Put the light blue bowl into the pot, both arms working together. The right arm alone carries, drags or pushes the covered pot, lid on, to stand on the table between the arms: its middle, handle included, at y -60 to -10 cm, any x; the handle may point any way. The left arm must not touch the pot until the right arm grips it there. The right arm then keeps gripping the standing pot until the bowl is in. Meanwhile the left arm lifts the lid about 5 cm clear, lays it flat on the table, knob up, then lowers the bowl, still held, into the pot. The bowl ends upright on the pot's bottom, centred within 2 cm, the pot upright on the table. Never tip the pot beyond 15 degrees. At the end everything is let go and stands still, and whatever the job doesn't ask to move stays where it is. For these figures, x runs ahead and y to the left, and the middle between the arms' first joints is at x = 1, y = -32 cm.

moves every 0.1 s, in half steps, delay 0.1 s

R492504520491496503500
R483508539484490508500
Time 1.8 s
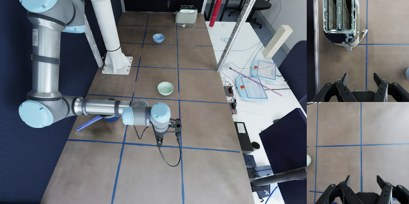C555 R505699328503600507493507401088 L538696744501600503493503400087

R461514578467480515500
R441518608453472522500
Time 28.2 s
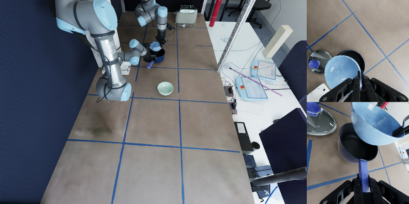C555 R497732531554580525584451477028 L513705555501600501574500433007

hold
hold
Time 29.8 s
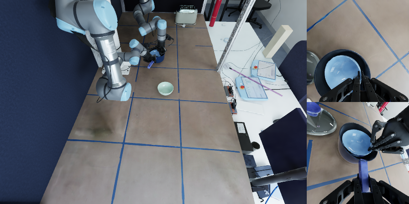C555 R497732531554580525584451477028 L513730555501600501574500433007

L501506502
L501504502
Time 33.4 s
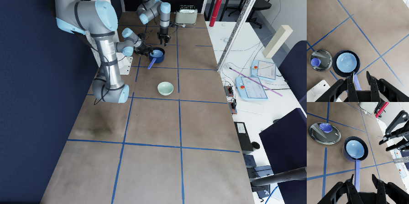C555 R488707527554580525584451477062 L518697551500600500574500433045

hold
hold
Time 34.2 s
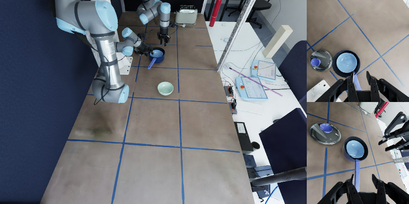C555 R488706527554580525584451477062 L517697551500600500574501433045

hold
hold
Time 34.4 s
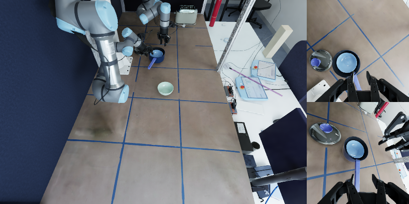C555 R488706527554580525584451477062 L517697551500600500574501433045

hold
hold
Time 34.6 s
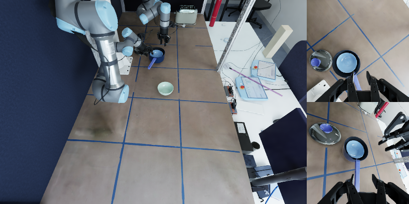C555 R488706527554580525584451477062 L517697551500600500574501433045

hold
hold
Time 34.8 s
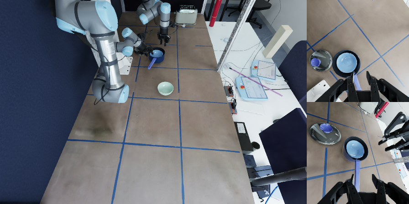C555 R488706527554580525584451477062 L517697551500600501574501433045

done
